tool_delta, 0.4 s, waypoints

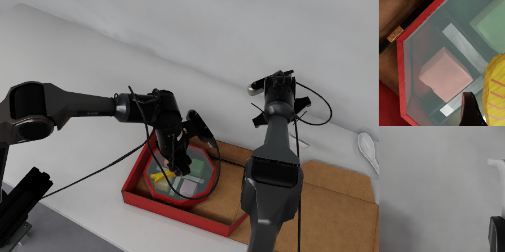R 239 895 699, 22 92 32, 92 -31 25, 10. L -33 906 576, 8 100 4, 44 0 -90, 42. Camera 984, 0 79 61, 100 0 0

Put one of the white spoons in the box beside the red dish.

R443407455490483556493 L412373435502496465501
